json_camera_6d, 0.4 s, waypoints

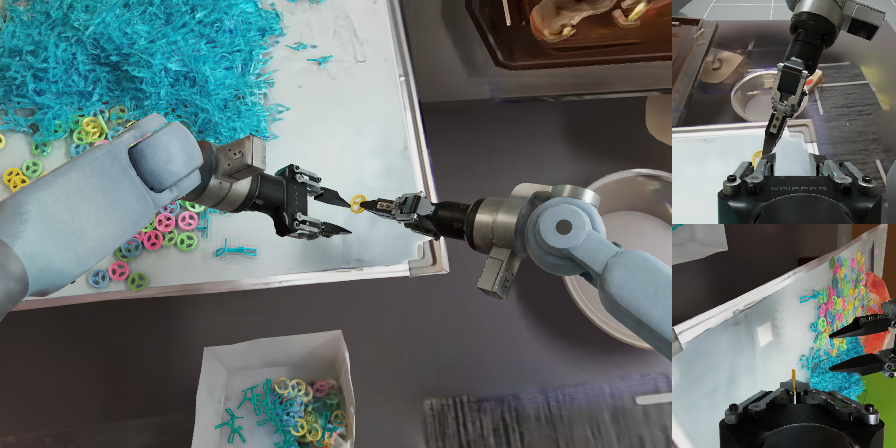R 42 -25 1165, -80 -15 58, -50 -35 -79, 3. L 13 -8 1116, 72 22 66, 2 94 -33, 37. Camera 1158, 0 -34 -94
{"right": {"position": [0.042, -0.025, 1.165], "rotation": [-0.319, 0.924, -0.209, -0.503, -0.352, -0.789], "gripper": 0.003}, "left": {"position": [0.013, -0.008, 1.116], "rotation": [0.693, -0.252, -0.676, 0.019, 0.943, -0.332], "gripper": 0.037}}

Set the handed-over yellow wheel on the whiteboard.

{"right": {"position": [0.027, -0.029, 1.198], "rotation": [-0.579, 0.777, -0.246, -0.521, -0.585, -0.621], "gripper": 0.000}, "left": {"position": [0.012, -0.008, 1.116], "rotation": [0.693, -0.251, -0.675, 0.020, 0.943, -0.331], "gripper": 0.036}}
